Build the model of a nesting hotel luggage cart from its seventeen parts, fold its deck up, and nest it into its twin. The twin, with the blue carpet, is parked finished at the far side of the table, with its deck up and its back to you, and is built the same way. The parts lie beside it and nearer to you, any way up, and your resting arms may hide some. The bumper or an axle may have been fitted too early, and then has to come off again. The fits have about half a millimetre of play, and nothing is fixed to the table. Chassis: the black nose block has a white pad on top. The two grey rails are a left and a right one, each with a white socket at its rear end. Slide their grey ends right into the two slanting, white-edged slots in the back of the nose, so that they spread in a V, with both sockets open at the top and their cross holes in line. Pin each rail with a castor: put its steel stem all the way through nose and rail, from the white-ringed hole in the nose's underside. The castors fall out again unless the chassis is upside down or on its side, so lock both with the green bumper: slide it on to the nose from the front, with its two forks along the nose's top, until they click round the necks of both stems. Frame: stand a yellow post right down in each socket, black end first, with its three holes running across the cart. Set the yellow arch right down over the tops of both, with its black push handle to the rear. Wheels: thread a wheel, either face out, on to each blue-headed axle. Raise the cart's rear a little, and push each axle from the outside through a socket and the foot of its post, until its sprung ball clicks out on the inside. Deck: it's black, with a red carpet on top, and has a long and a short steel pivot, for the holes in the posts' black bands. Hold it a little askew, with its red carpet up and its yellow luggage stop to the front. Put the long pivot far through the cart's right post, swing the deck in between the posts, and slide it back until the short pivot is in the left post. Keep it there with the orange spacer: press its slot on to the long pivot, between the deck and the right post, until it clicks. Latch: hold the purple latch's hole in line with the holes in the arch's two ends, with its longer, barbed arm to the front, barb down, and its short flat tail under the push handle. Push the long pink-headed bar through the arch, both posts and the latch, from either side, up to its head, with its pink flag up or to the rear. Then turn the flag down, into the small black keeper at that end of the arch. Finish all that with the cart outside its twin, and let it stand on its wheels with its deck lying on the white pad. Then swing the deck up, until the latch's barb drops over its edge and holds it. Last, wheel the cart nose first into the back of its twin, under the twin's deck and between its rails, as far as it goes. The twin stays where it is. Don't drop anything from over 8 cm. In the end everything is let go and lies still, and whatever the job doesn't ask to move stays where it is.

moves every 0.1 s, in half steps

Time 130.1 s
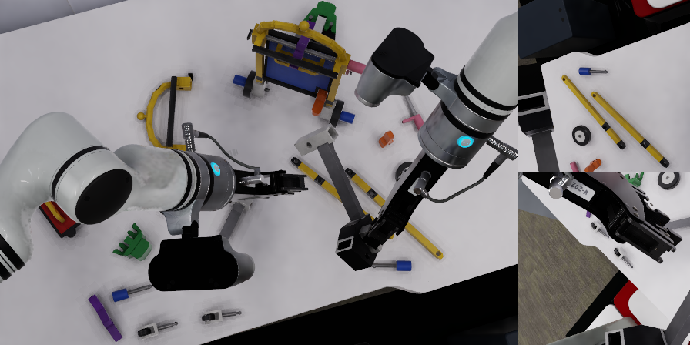C575 R534679276466582454544557570014e605610284 L506695293545588517411545502030e432610244

R505500505495504495490 L454632508520544549500e560542523
R505516481486494498490 L454630508518544548500e569550519
R502514478488494499490 L459620505512540545500
R496504491 L465606505508538540500
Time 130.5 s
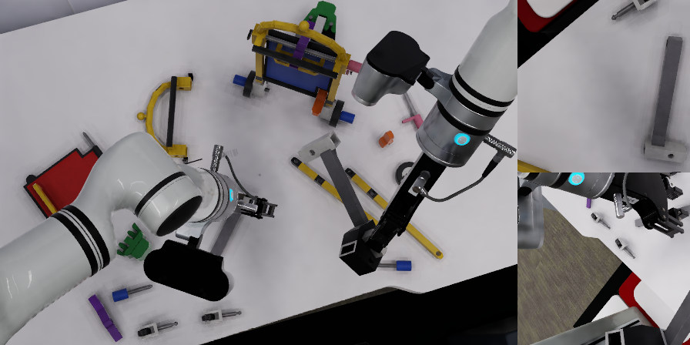C575 R535680275469580449544560567014e602611284 L496721295518597518406512533030e445618248

L480574505505528528500
L487550501503518519500
L497524503502510509500
L500508500
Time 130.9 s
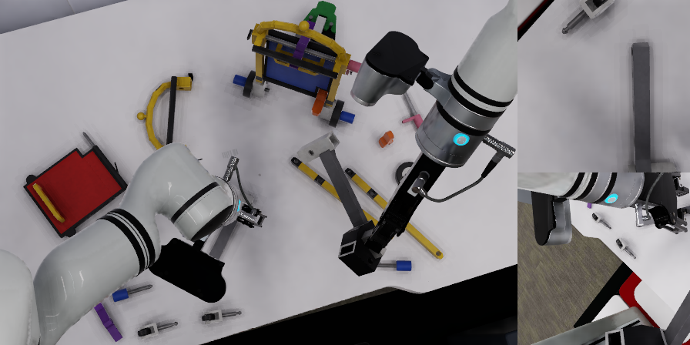C575 R535680275469580449543560567014e602611285 L493730295509598518410500544030e453622249

hold
hold
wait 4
L496508491
L491516479
